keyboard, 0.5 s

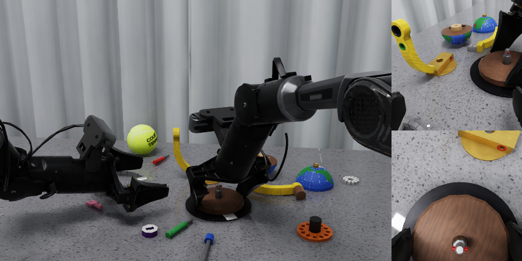R 40 370 746, -23 87 43, 90 3 43, 85. L -85 342 763, 85 22 48, 46 14 -88, 99. Camera 391, 0 32 95, 100 0 0

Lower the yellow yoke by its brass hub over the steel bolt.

R> d1 r1 s1 z11
